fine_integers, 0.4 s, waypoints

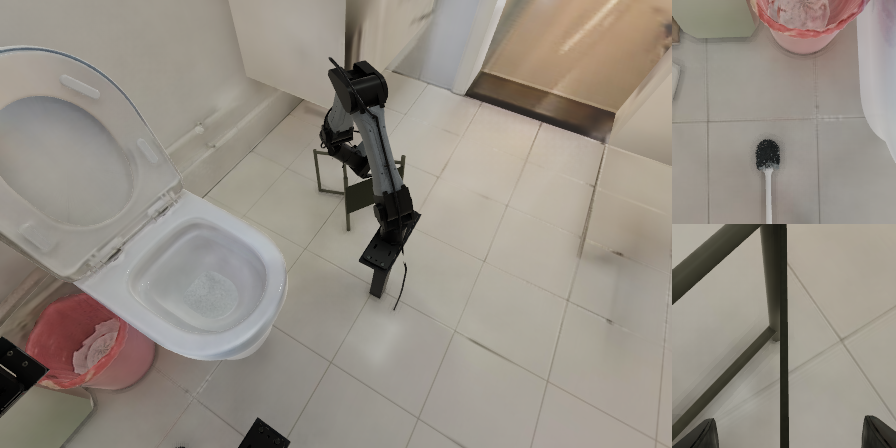R 194 -585 270, -47 -51 -72, -84 52 18, 52. L 273 355 681, 46 1 -89, -1 -100 -2, 98. Camera -123 174 1166, 29 -47 -84, -85 -52 0
19371,-58498,26970,12371,-20385,2663,5155,27318,35508,68103,-30392,239,-7321,9820

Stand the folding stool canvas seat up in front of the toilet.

15944,-62220,21809,12122,-20350,2893,5212,27313,35501,68108,-30394,239,-7324,9820
